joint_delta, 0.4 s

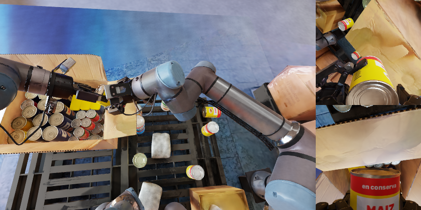R joints 133 -54 53 -130 -66 -20, 477 326 564, 17 71 -69, -96 28 5, 73. L joints -63 -92 -80 -130 47 84, 481 337 597, -4 -79 -61, 68 43 -60, 88. Camera 208 215 1102, 38 -13 -92, -17 -98 7

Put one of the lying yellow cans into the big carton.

R500500500500500500460 L501499502498501501460
